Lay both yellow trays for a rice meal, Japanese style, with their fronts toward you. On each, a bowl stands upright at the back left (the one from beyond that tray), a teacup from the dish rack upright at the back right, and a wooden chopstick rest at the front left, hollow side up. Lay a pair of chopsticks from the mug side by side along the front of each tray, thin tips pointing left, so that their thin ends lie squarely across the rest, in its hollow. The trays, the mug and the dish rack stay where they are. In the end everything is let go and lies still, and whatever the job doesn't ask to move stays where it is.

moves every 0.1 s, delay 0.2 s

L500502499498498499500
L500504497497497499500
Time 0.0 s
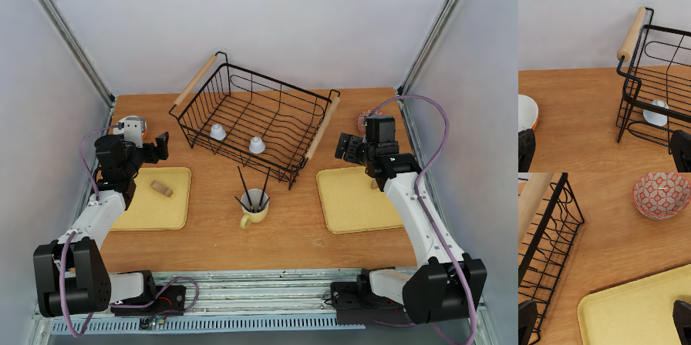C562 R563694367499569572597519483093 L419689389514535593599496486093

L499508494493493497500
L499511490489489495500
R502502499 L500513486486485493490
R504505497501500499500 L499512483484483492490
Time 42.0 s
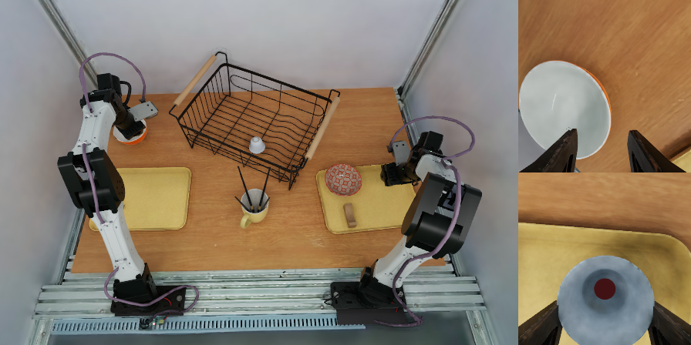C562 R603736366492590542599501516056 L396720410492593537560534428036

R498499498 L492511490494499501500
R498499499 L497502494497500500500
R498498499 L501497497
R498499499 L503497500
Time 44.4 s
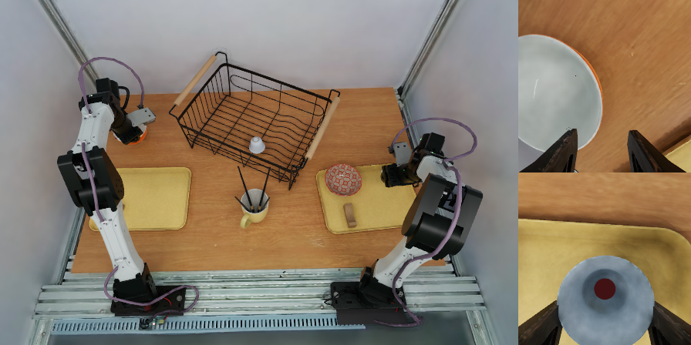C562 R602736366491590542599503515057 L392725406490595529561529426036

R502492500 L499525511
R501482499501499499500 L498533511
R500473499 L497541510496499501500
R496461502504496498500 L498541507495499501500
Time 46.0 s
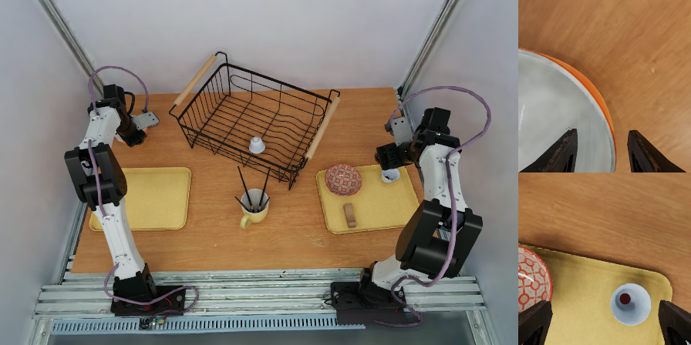C562 R591707370485584551595499530073 L391737411489595530561530426036

R469473513504490499500 L500500499500500500464
R472477512503491499500 L500500499500500500482
R469477514503491500500
R468480514502491500500 L500498500
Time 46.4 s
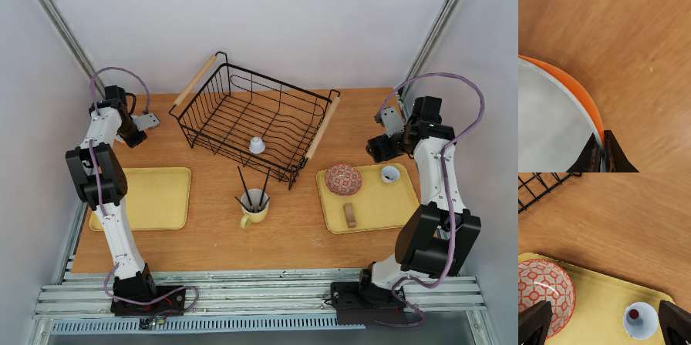C562 R583699373480582553592497539073 L391737411489595529560530426003

R471484513501492500500
R467487515500492501500 L500495500
R465492516498492501500 L500491501502500500497
R470496515498494501500 L500490501
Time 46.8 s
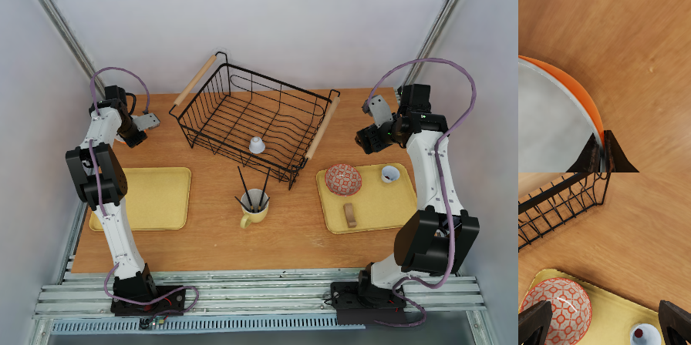C562 R573691376475580555588495547073 L391737411489595529560530426003

R466497515498493500500 L500481501503500500497
R465498515498493500500 L500471501504500500497
R469498515498494500500 L500469501504500500497
R466500516498493499500 L499457493504500500497
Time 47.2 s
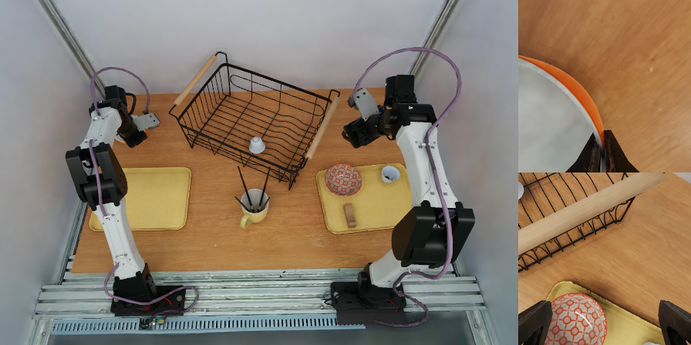C562 R563688379470580552584496555073 L391737411489595529560530426003

R465503515498493499500 L499446487505500500497
R469504514498494498500 L499443488506500501497
R468507514498494498500 L498443480507500501497
R469508514497494497500 L498450471506500501497
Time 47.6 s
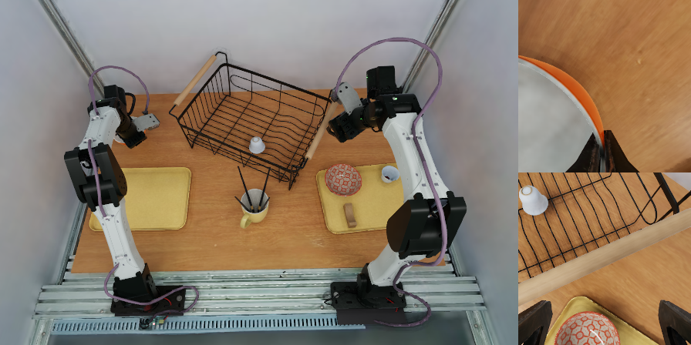C562 R552686383464580549578497562073 L392734408489596527560528425003

R470509515497494497500 L497461464503500500497
R468512515497493497500 L495466462504500500497
R468515513497493497500 L493470462505500500497
R469516512497494497500 L493474461505500500497
